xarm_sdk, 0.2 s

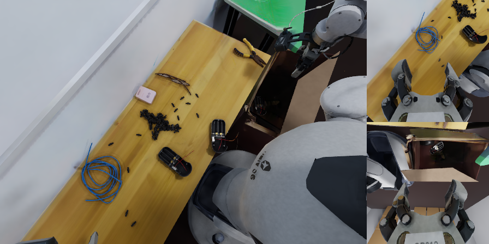R 114 -471 109, 0 0 -100, 6 -100 0, 95. L 406 362 203, 47 -53 -71, -75 -66 0, 87. Camera 247 128 752, 17 -27 -95, -85 -53 0
right.set_servo_cartesian([113.6, -471.4, 109.2, 179.9, 0.2, 3.3])
right.set_gripper_position(639)
left.set_servo_cartesian([405.7, 362.1, 203.4, -179.8, -44.8, -48.7])
left.set_gripper_position(585)

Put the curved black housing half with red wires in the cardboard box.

right.set_servo_cartesian([122.3, -476.2, 112.1, 178.5, -0.6, 4.7])
right.set_gripper_position(648)
left.set_servo_cartesian([405.7, 362.4, 203.6, -179.8, -44.8, -48.7])
left.set_gripper_position(592)
